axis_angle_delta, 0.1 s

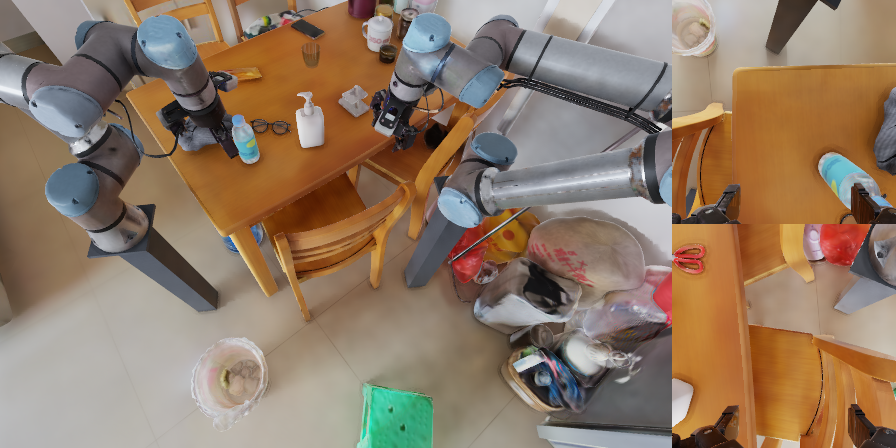R 72 -251 210, 13 11 -99, -89 -42 -16, 88. L 73 157 244, 20 -3 -98, 87 46 17, 88. Camera -532 -44 855, 49 -6 -87, -12 -99 0

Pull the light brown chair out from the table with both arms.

right position: -10.3 -0.1 -3.7; rotation: -0.30 0.07 0.95 10.2
left position: -8.8 -7.0 -3.0; rotation: 0.29 0.22 -0.93 12.8
